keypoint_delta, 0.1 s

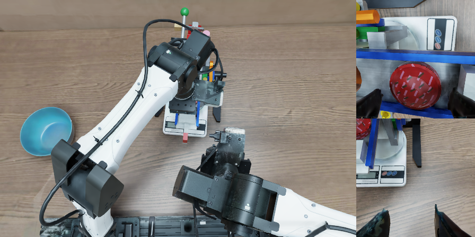R 99 564 127, 7 71 70, 100 0 -10, 36. L 18 597 283, 14 98 18, -10 19 -98, 58. Camera 792, -1 94 35, 100 1 0

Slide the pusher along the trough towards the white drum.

R500500500496500501505500500 L497479480501504521499485526
